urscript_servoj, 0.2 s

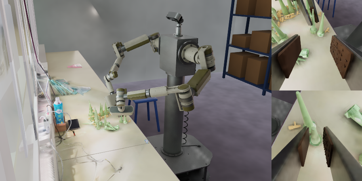R joints -22 79 -69 -79 -59 117, 459 13 60, -20 52 -83, 93 37 1, 21. L joints 18 56 -70 -134 66 90, 489 151 128, -24 -75 -61, -95 30 0, 44. Camera 941 1679 888, -32 -88 -34, -94 34 0
servoj([-0.3927, 1.3789, -1.2107, -1.3752, -1.0303, 2.0439]) # right
rq_move(192) # right
servoj([0.3181, 0.9748, -1.2169, -2.3390, 1.1521, 1.5786]) # left
rq_move(121) # left

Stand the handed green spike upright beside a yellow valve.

servoj([-0.3928, 1.3791, -1.2106, -1.3757, -1.0297, 2.0450]) # right
rq_move(176) # right
rq_move(122) # left
